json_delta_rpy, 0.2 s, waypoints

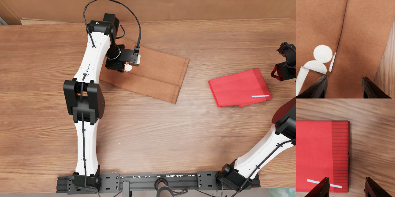R 405 -502 115, 24 7 -97, 24 -97 -1, 36. L 466 139 92, -4 -21 -98, -99 13 1, 39. Camera 35 36 906, 33 0 -94, -2 -100 0

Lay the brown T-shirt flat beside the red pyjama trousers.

{"right": {"position": {"x": 0.0, "y": 0.1, "z": 0.2}}, "left": {"position": {"x": 2.1, "y": -22.4, "z": -24.5}, "rotation": {"roll": -2.2, "pitch": 0.5, "yaw": -11.8}, "grip": 0.45}}
